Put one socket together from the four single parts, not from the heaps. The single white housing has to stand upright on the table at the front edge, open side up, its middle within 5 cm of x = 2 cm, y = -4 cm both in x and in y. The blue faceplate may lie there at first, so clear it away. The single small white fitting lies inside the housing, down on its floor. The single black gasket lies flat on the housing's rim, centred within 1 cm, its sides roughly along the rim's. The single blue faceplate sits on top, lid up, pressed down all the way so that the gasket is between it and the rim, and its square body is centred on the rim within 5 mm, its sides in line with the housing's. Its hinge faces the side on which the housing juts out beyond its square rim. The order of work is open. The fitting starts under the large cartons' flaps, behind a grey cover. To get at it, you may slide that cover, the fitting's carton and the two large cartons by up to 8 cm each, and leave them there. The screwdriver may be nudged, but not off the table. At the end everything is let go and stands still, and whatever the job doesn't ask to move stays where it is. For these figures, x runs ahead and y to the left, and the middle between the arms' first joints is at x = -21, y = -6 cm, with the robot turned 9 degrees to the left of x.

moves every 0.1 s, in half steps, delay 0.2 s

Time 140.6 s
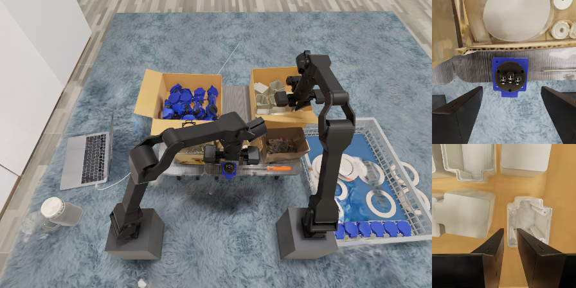C557 R581690414499600508600501509014 L514694351499600508600502497064

R501524498 L500532504
R501520498500502500500 L499526504
R500522500 L499526504
R502524501 L501528503
R500524500 L501526503
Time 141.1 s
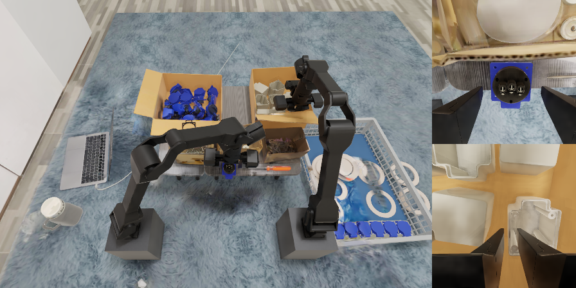C557 R581695414499600509600501508014 L514701352499600508600502496064

R501512498498500499495 L501512503500502500494
R500504500498500499495 L500502500499502502494
R499498502500500500494 L500502500499500502488
R500502500500500500495 L500502500500498500488
L499502502500498500488
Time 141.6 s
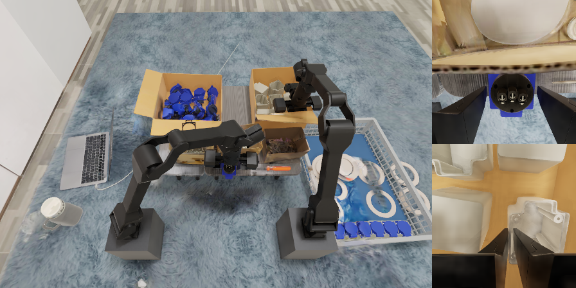C557 R581697414499600508600500508003 L514703352498600508600502495047

L499502502500500500488
L500502500500500500494
R500500500500500500504 L500502500500500500488
L500502500500500500488
L498502499500500500494
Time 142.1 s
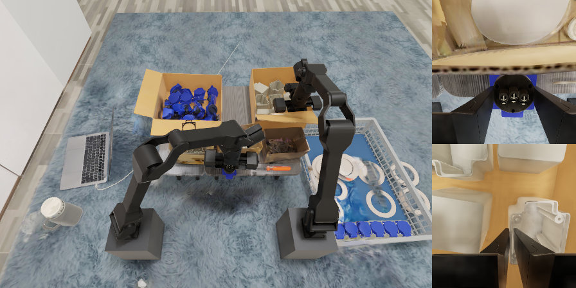C557 R581697414499600508600500508003 L514703352498600508600502495039

L498502499500500500488
L500502500500500500494
L498502499499500502494
R500466500 L497466490499500502494
R500430500 L499426485500500500504
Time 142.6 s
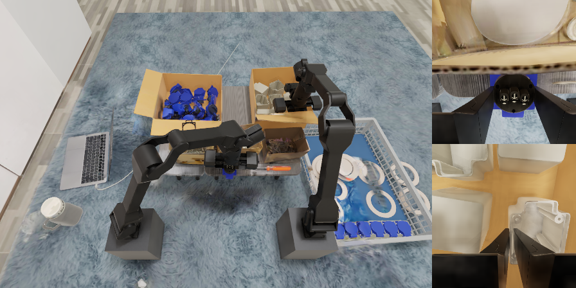C557 R581697414499600508600500508003 L514703352498600509600502495038

R499408502 L498404482
R499406502 L498402482
R499446502 L499440491
R500480500 L500478496
hold
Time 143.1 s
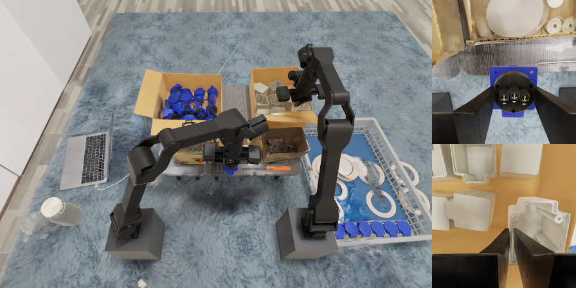C557 R581679414499600508600500508003 L514685348498600508600502495038

hold
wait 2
R500486500504500501500 L494494498503502499500
R500476500508500501500 L486490497503506497500
R501468498510502502500 L484488496505510498500
R499470497508500501500 L484486496505510498500
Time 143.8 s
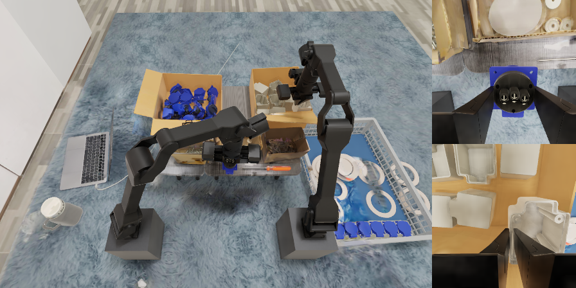C557 R581678415499599510600500508003 L512684348499600509600502494038

R501470498508500501500 L484486496504508500500
R501470498508500501500 L485488494504508500500
R501470498508500501500 L485488494505510498500
R500470500508500501500 L486488497505510498500
R499472497508500501500 L486488497505508498500
